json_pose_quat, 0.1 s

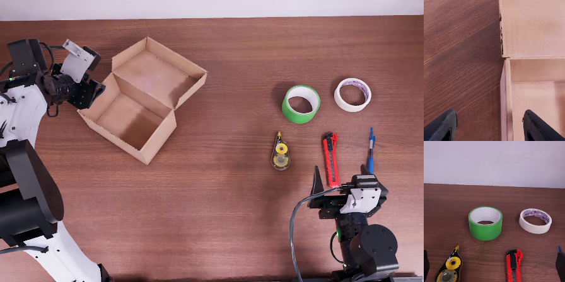R 235 -241 175, 99 0 -16, 1 -100 3, 94. L 493 304 107, 54 -37 -75, -58 -81 -2, 50. Camera 31 27 897, 36 -1 -93, -2 -100 0
{"right": {"position": [0.235, -0.241, 0.175], "rotation": [0.008, 0.761, 0.012, 0.648], "gripper": 0.094}, "left": {"position": [0.493, 0.304, 0.107], "rotation": [0.098, 0.891, -0.289, 0.337], "gripper": 0.050}}

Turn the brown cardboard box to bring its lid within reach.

{"right": {"position": [0.235, -0.241, 0.176]}, "left": {"position": [0.487, 0.299, 0.089], "rotation": [0.100, 0.899, -0.279, 0.322]}}
